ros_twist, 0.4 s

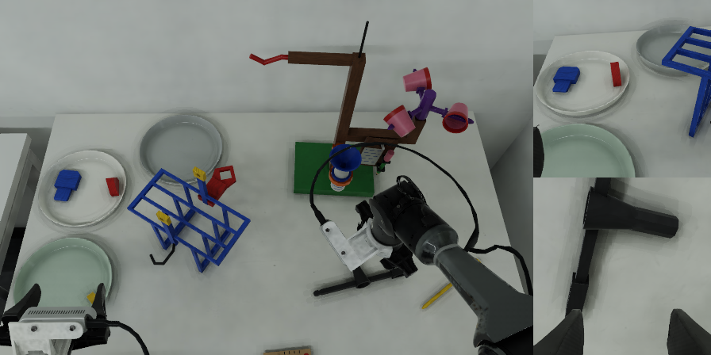R 305 -206 99, 12 -12 -99, 86 50 4, 43. L 192 301 208, 93 4 -35, 2 -100 -6, 88. Camera -12 5 912, 50 0 -87, 0 -100 0

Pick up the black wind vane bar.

right_twist: {linear: {x: -0.020, y: -0.022, z: -0.031}, angular: {x: 0.12, y: 0.23, z: -0.28}}
right_gripper: {position: 0.043}
left_twist: {linear: {x: 0.000, y: 0.000, z: 0.000}, angular: {x: 0.00, y: 0.00, z: 0.00}}
left_gripper: {position: 0.088}
